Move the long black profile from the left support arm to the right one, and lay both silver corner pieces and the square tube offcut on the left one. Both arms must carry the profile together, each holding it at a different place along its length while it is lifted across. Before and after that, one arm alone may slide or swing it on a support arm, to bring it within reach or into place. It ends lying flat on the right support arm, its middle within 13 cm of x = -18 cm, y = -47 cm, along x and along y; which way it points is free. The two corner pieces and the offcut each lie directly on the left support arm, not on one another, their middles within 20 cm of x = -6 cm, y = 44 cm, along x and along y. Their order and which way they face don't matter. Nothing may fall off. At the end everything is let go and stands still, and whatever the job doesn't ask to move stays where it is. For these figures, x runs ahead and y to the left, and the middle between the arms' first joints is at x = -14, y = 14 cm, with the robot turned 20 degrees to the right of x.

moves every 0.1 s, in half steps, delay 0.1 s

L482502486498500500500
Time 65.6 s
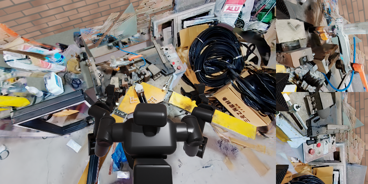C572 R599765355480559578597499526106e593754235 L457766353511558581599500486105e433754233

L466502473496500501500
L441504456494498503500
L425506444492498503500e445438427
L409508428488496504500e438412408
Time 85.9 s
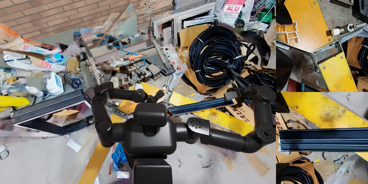C572 R681767324509600502483500598101e646679250 L537787324533590530568499427090e435725318

R500500500 L448504521493482509500
L473502508495492507500
L492498503
hold
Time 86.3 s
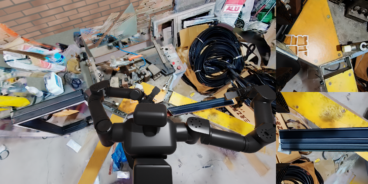C572 R681767324509600502483500598101e646678250 L528788327525593528575500434089e431721319

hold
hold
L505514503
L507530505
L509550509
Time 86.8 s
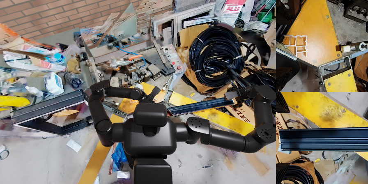C572 R681767324509600502483500598101e646678250 L529789328525593528575500434089e432722319

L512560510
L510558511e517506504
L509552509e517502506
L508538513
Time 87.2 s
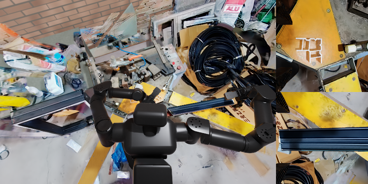C572 R681767324509600502483500598101e646678250 L531800330525593527575500434089e435724319

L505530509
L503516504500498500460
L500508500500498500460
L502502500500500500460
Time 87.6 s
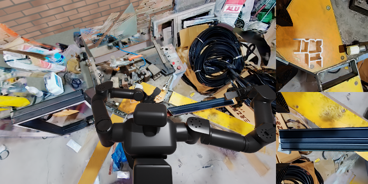C572 R681767324509600502483500598101e646678250 L532805332524593528575500434074e437725319

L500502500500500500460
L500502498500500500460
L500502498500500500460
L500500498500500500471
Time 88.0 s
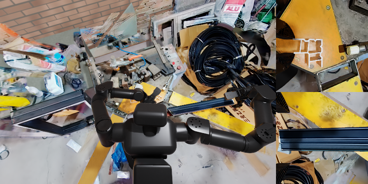C572 R681767324509600502483500598101e646678250 L532805332524593528575500434029e437725319

L500500498500500500471
L500500498500500500471
L498478498
L497456496
L500438500
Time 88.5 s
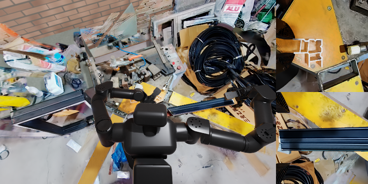C572 R681767324509600502483500598101e646678250 L532803331524593528576500435029e436724319

L500434500
L500458502
L503484504e497484508
Le499488506
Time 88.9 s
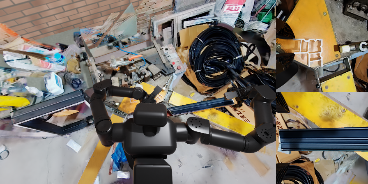C572 R681767324509600502483500598101e646678250 L532794331524593528576500434029e435721321

hold
hold
L502496500
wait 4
L502516502
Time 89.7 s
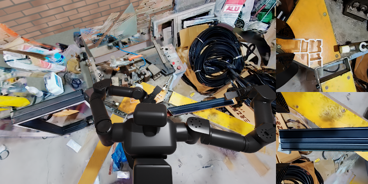C572 R681767324509600502483500598101e646678250 L532793331524593528575500434029e435720321

L502534502
L498548502
L498552500
L498544502
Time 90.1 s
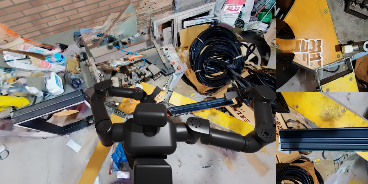C572 R681767324509600502483500598101e646678250 L532799331525593528575500434029e436722320

L498534500
L498518502500500500540
L498508500500500500540
L498504502500500500538
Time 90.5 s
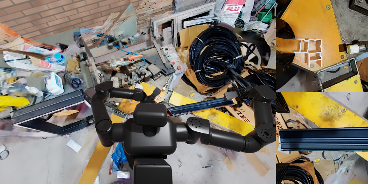C572 R681767324509600502483500598101e646678250 L532804331525593528575500434041e437724319

L498504502500500502521
L496504503500498502508
L496504501
hold
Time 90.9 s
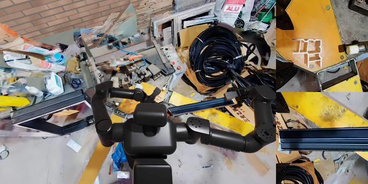C572 R681767324509600502483500598101e646678250 L532805332525593528575500434070e437724319

hold
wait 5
L514498500500500500517
L526498500500500500517
L539496507500502498513
